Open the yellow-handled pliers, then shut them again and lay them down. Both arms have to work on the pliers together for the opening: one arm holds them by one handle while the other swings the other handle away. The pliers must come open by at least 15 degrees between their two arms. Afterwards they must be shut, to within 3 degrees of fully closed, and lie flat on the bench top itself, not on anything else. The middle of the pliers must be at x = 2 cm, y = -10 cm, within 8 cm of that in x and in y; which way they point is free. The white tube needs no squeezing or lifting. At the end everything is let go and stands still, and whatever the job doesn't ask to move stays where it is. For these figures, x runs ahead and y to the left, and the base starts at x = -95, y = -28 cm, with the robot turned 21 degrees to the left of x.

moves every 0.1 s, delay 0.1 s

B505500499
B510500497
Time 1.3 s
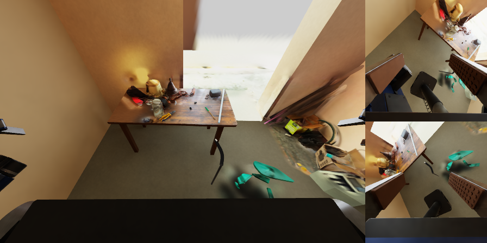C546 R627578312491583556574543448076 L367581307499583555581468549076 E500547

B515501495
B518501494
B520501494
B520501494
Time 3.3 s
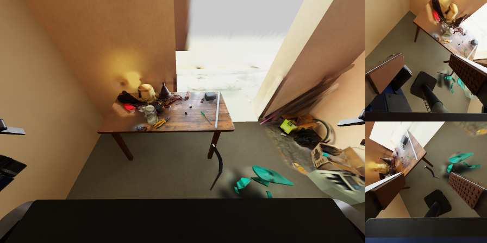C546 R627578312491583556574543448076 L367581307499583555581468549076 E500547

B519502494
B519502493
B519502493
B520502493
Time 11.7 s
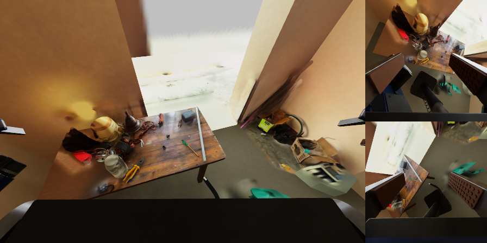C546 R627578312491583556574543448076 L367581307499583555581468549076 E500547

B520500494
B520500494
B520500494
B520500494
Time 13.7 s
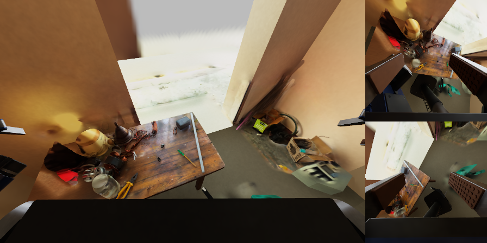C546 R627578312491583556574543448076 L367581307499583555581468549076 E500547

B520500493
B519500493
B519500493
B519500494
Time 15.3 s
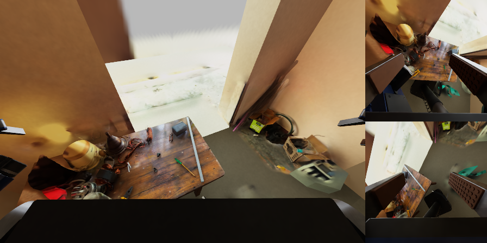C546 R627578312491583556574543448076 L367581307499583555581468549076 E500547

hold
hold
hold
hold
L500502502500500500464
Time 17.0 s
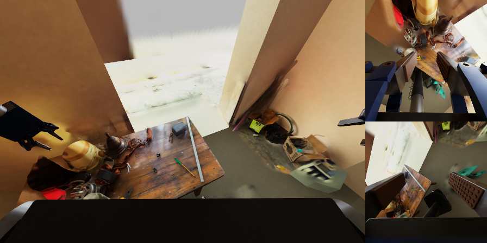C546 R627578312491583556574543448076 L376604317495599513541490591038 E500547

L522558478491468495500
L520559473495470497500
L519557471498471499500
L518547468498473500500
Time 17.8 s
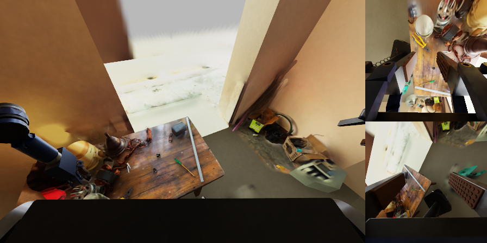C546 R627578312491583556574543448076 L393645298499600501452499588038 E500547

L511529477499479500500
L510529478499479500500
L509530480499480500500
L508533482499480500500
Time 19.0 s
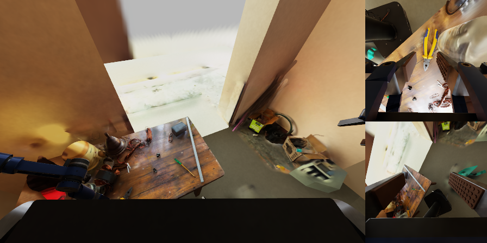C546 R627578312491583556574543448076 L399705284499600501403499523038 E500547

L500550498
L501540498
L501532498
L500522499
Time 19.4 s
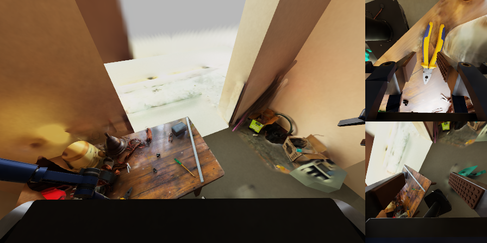C546 R627578312491583556574543448076 L399725284499600501403499523038 E500547

L500514499
L501507499
hold
hold
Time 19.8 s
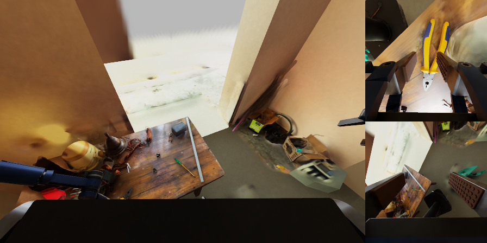C546 R627578312491583556574543448076 L400730283499600500403499523038 E500547

hold
L500503500500500500488
L500506500500500500488
L501512501500500500492
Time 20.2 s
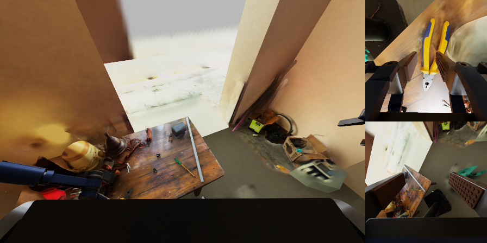C546 R627578312491583556574543448076 L399731283499600500403499523031 E500547

L501517501
L501516500
L501514499
L501511499
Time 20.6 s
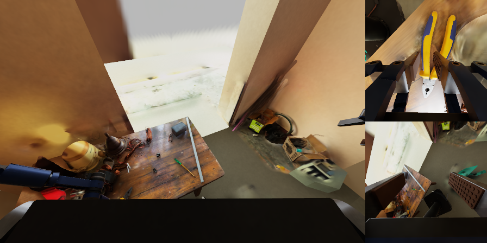C546 R627578312491583556574543448076 L400738284499600501403499523025 E500547

L501509499
L500506500
L500503500
L500502500500500500474
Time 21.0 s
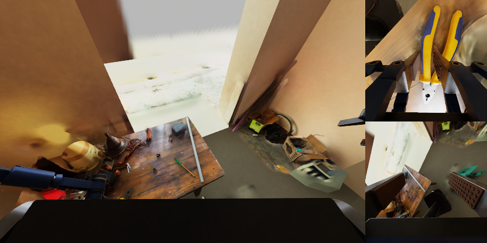C546 R627578312491583556574543448076 L400741284499600501403499523025 E500547

L500501499500500500474
L500500500500500500486
L500500500500500500486
L500500500500500500486
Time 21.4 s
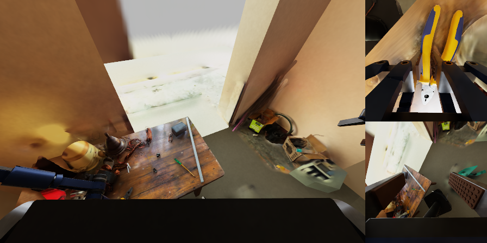C546 R627578312491583556574543448076 L400741284499600501403499523015 E500547

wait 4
R498499500498497500467 L500496500
R497497500495495499467 L500492500
R491496498490491500475 L500484500
R484495496485488502493 L499478501
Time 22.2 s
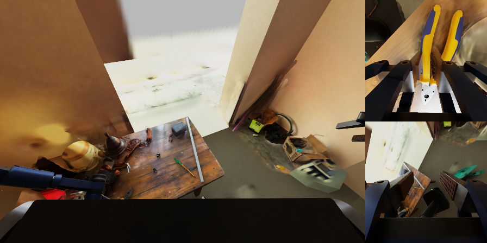C546 R625577312487585551577541451044 L400739283499600500403499524015 E500547

R472496493478487505500 L502471502
R460497491473486509500 L504465504
R450497493471490513500 L513461510501507499490
R443498493468493515500 L521458515501513499490
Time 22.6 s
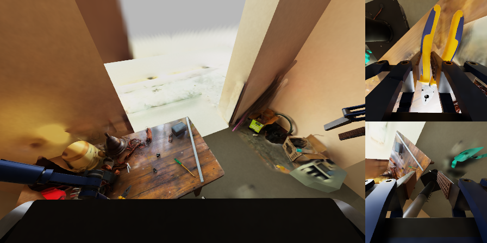C546 R609575310468593516581536454040 L402726284499600500403499526015 E500547

R440499498467497516500 L529461521500520500490
R437498504468501517500 L537464525500526500490
R437501511469506517500 L540470526501529500490
R438503516469509516500 L541475525501530499490
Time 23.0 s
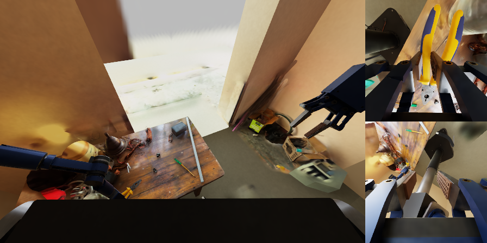C546 R582573310444578474573532439040 L415709293499600500418499557015 E500547

R441508522469511515500 L541479525501530499490
R441513528469513514500 L540482525501530500490
R447520532469516511500 L540485524501529500490
R449525535470517510500 L540487524502530500490
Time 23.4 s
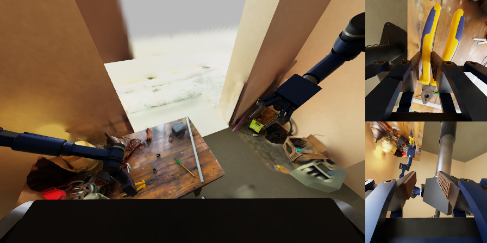C546 R556577321422546457553513416040 L432701303499600501453499588015 E500547

R453533536472517508500 L538489524504530501490
R458540537472518506500 L539490523504530501490
R463546534473518505500 L539491523504530500490
R466551532474517504500 L539492523505529499490
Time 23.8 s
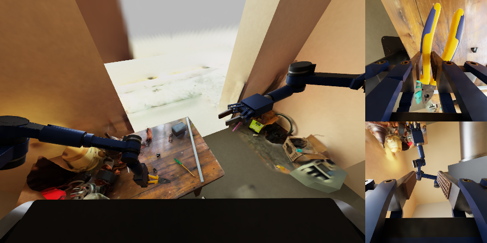C546 R536591338407519468528479406040 L448696313499600506498494600015 E500547

R470555528475517502500 L538494523506529498490
R473558524476517501500 L539495523507529498490
R478561521476517500500 L538496523507529497490
R481564516477516499500 L538497523506529496490
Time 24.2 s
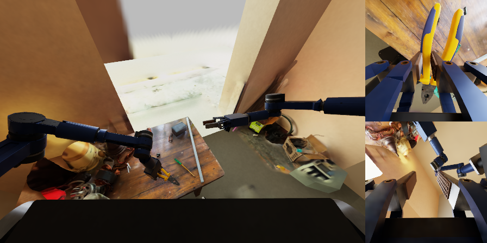C546 R523614351401509490504445416040 L465694323506599514543485589015 E500547

R483566512478515499500 L537498522506527496490
R485568507479515498500 L536499522506526495490
R488568503479515497500 L532500518505523495490
R490567498479514497500 L527500516504519495490
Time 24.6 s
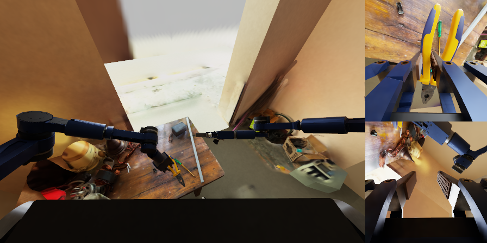C546 R516643357401512511484422440040 L480693333520596517574474562015 E500547

R492562494482512497500 L522500514503515496490
R493556491483510497500 L518500512503511496490
R494548489485509497500 L516499510502508496490
R495541489488508497500 L513500508501506497490
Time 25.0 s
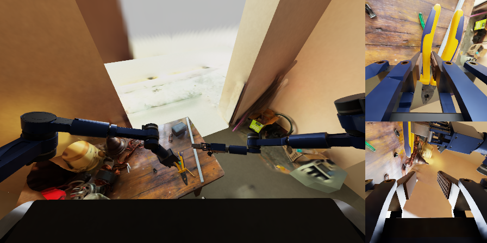C546 R513669355405522524471410468040 L490693339530594517584466543015 E500547

R497532490491506498500 L510500506501504498490
R497526491493504498500 L508500505
R498518493494503499500 L505500502
R499511495496502500500
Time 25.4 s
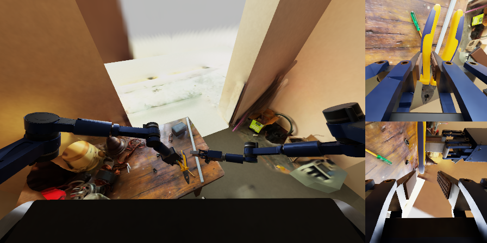C546 R512682352409529529465408483040 L494693342533593516585464539015 E500547

R500506498
hold
hold
hold
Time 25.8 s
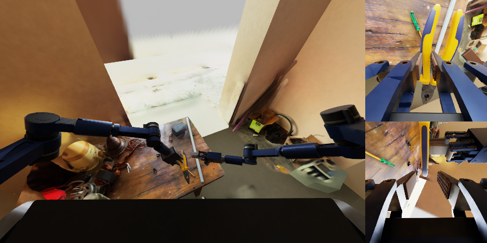C546 R512684351409530529465407486040 L494693342533593516585464539015 E500547

R495502502499501500496
R491504504
R485507507497501500500
R482510510495502500500
R481507508
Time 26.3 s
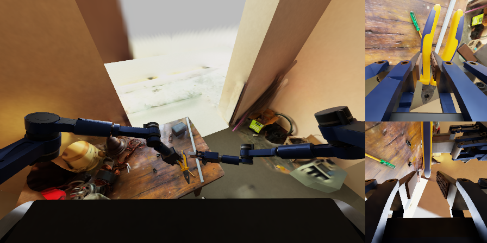C546 R508688353410531530465407491037 L494693342533593516585464539015 E500547

R482505506
R485504504
R488503502
R492502502
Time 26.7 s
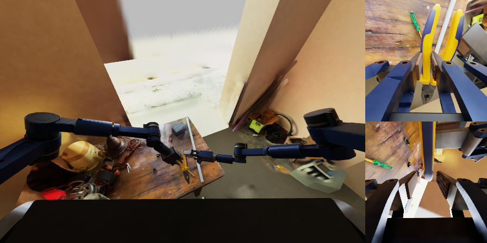C546 R501690356410532530465407492037 L494693342533593516585464539015 E500547

R495501501
R497501500500500500463
R499500500500500500463
R500500500500500500476
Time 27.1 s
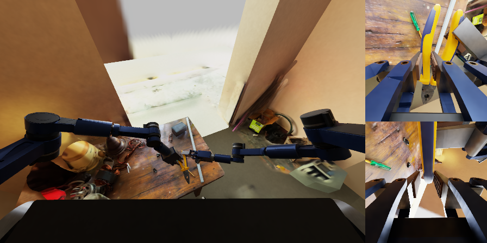C546 R499690356410531530465407492019 L494693342533593516585464539015 E500547

R500500501500500500487
R500500500500500500487
R500500500500500500487
R502499500501501500490
R504499500501503501490
R508498501502507501490
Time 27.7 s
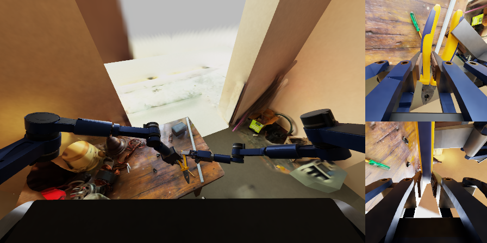C546 R499690356410531532465407491014 L494693342533593516585464538015 E500547

R511496501503510501490
R515495500503512501490
R517496498504512501490
R516496496504512501490
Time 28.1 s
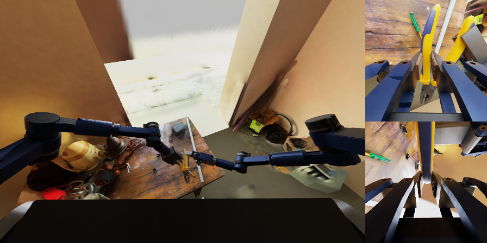C546 R504688356416528546465407491014 L494693342533593516585463538015 E500547

R515497496504512501490
R512497496503510501490
R510499496502508501490
R506499497501505501490
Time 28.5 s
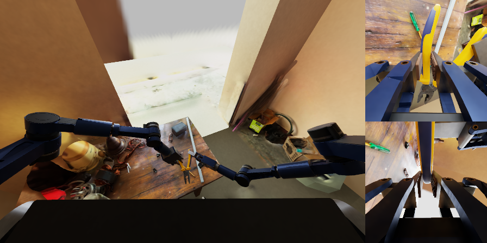C546 R510686356424523561465407491014 L494693342533593516585463539015 E500547

R504500498500503501490
R502499499
hold
hold
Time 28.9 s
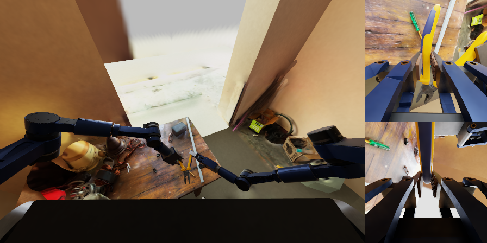C546 R511686355427522564465407492014 L495693342533593516585463539015 E500547

hold
R498501501499498500490
R496502501499497500490
R492503503498493499490
R488504503496490499490
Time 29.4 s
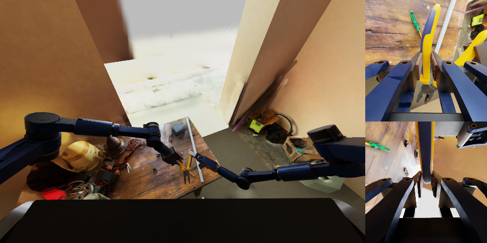C546 R510686355424523561466406492014 L494693341533593516585464539015 E500547

R486502505496489499490
R484503503496487499490
R485503503497488499490
R485503502498488498490
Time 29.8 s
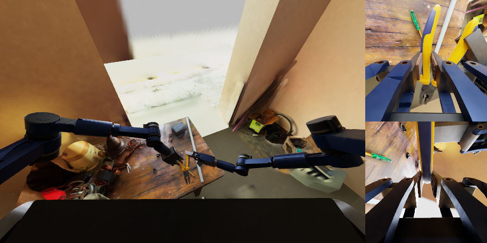C546 R504688356415528545466406493014 L494693341533593516584464539015 E500547

R488503501498490499490
R490502500498492499490
R493502500499495499490
R495500501500497500490
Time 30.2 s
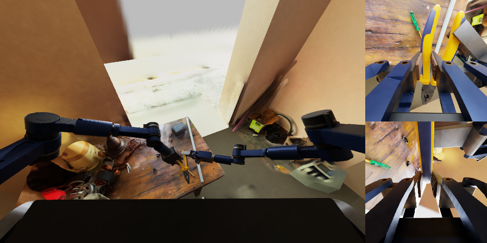C546 R500690356410531532465407493014 L494693342533593516585464539015 E500547

R498500500500498500515
R499500500500499499515
R500500500500500499513
R500500500500500500505
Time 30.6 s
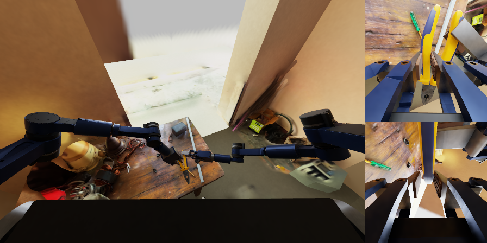C546 R499691356410532530465407492025 L494693342533593516585464538015 E500547

hold
hold
hold
R505497499500500500528
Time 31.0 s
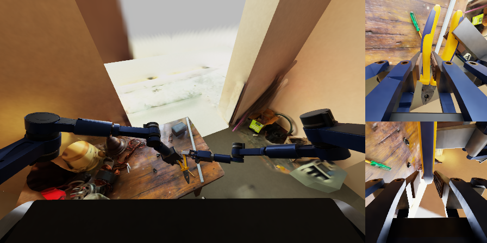C546 R499691356410532530464407492027 L494693342533593516585464538015 E500547

R509495497500500500528
R519491494500500500519 L498504500
R527487492 L497508499500498500490
R532486492 L491515495498495502490
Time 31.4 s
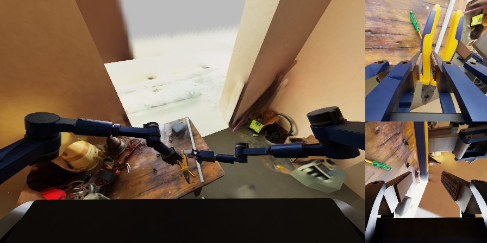C546 R504687354410531529465407492054 L494694342533593516584463539015 E500547

R534485491 L486521493496493504490
R531487492 L480528489495490506490
R527489493 L474533487494487508490
R521492495 L471536484492486509490
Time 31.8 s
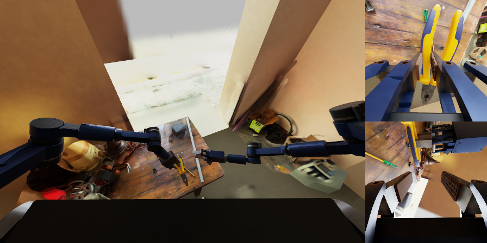C546 R517681350410532530465407492054 L487704338524596514581472552015 E500547

R517494496 L470537484492485510490
R511496497 L470534484493485509490
R507497499 L472531484493485508490
R503498499 L477530487494488507490
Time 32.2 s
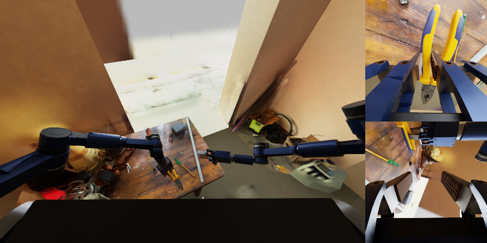C546 R523678349410532530465407492054 L474719332508599507569489571015 E500547

L482529490495491506490
L489528494497495504490
L496528496499498501490
L498524498
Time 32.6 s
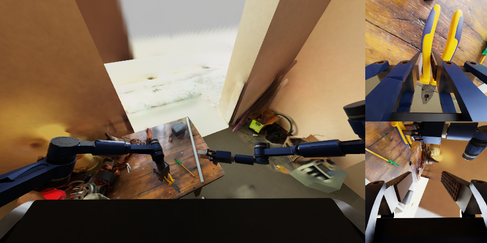C546 R523678348410532530465407492054 L467731329500600502561498579015 E500547

L499520498
L500515499
L500511498
L500507499
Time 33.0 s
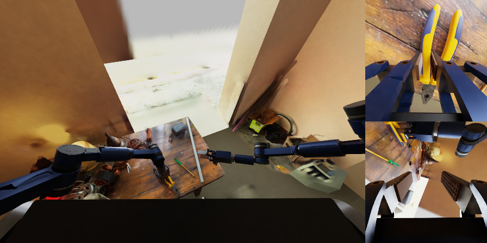C546 R523678348410532530465407492054 L467739328500600501560499580015 E500547

L500504499
L500502499
hold
hold
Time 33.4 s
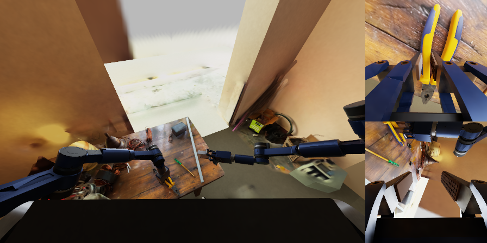C546 R523678348410532530465407492054 L467741327500600501560499580015 E500547

hold
L500500500499500500514
L500500500500500500512
L500500500500500501510
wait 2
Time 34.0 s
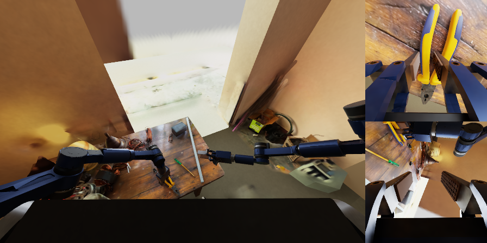C546 R523678348410532530465407492054 L467741327500600501560499580025 E500547

hold
hold
L500496500
L500491500
L500482500
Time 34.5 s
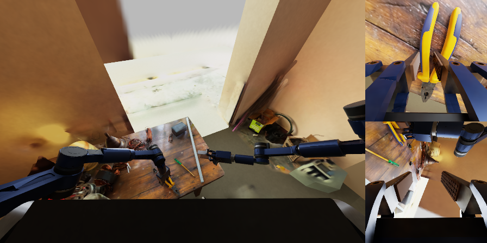C546 R523678348410532530465407492054 L468740327500600500560500580025 E500547

L499475501
L501469501500500499515
L500466502500500500515
L499471503501500500525
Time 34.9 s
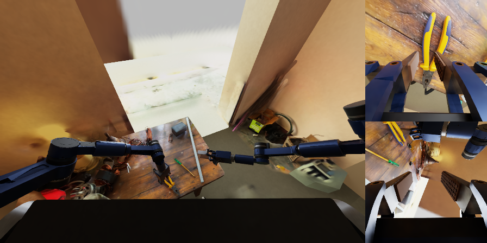C546 R523678348410532530465407492054 L468728326501600500560500580034 E500547

L500476501501501499517
L499483501500500500510
L500490502
L500496501
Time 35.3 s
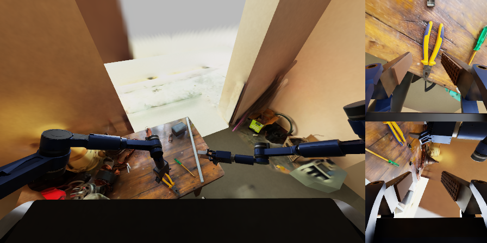C546 R523678348410532530465407492054 L467720327501600501560499580054 E500547

hold
hold
hold
hold
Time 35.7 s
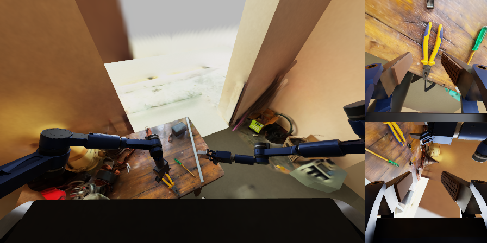C546 R523678348410532530465407492054 L467719327501600501560499580054 E500547

hold
hold
hold
hold
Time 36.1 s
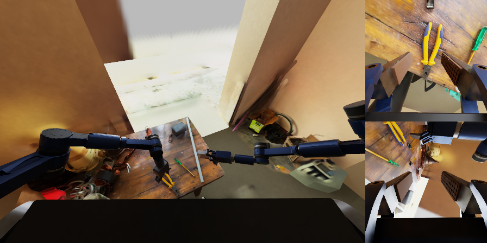C546 R523678348410532530465407492054 L467719327501600501560499580054 E500547

hold
hold
hold
hold
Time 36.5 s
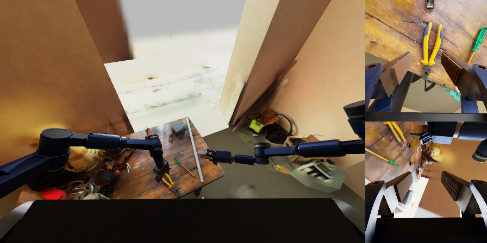C546 R523678348410532530465407492054 L467719327501600501560499580054 E500547

hold
hold
hold
hold
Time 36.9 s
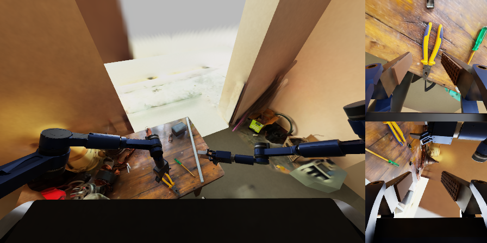C546 R523678348410532530465407492054 L467719327501600501560499580054 E500547

done
